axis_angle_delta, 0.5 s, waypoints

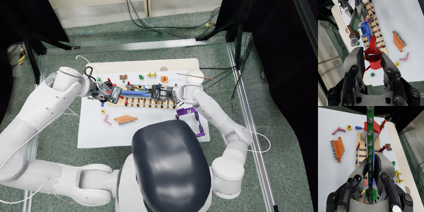R 451 44 227, 27 89 -38, 94 -16 29, 9. L 383 191 366, 10 -59 -80, -83 39 -39, 29. Camera 9 16 1235, 33 -2 -94, -5 -100 0

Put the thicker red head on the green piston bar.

right position: 0.0 0.0 0.0; rotation: -0.24 0.10 0.97 0.1; gripper: 0.0
left position: 5.5 -1.2 1.1; rotation: -0.53 0.45 0.72 13.3; gripper: 0.0
